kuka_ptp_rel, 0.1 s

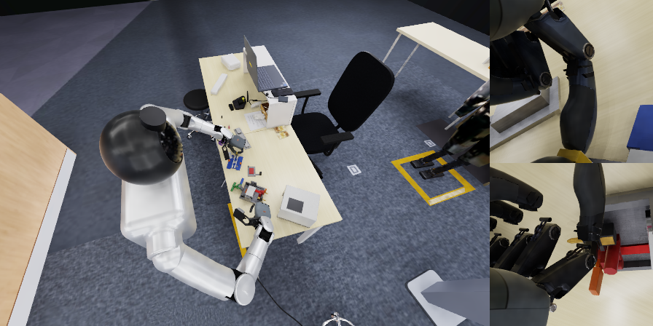R joints -42 -34 67 -82 30 26 -29, 322 -159 71, -31 13 -94, 39 92 0, 37, tips 22 90 50, 6 151 132, -22 87 78, -43 102 82, -63 120 75. L joints -28 37 -50 -71 -44 -13 -12, 397 302 20, 0 1 -100, -85 52 0, 3, tips 20 -61 65, 13 -120 128, -18 -101 59, -38 -117 63, -56 -130 67. Camera 177 -462 1081, 19 52 -83, 94 -34 0

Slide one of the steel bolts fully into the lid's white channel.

R: GRIP(39.6)
L: PTP_REL {A1 -0.06, A2 -0.09, A3 -0.08, A4 0.00, A5 -0.12, A6 -0.04, A7 0.01}
L: GRIP(0.0)
